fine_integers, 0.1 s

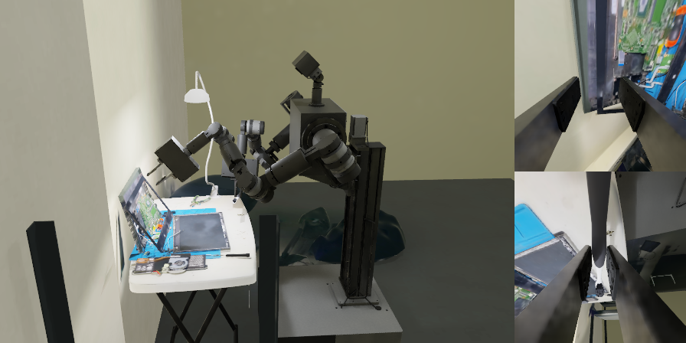R 387 -66 93, 10 34 -94, -96 26 -1, 15. L 710 135 257, 79 0 -62, -62 1 -79, 42. Base. Head 0 46. Camera 429 1772 871, -6 -94 -34, -100 7 0
38670,-6607,9331,-17228,22548,3037,1468,71006,13485,25656,-16722,16857,-8174,4210,0,0,0,3,7976

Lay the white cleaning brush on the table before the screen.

38886,-5830,8862,-17467,22528,2928,946,71019,13465,25670,-16703,16877,-8154,4272,-1,-3,0,-2,7963
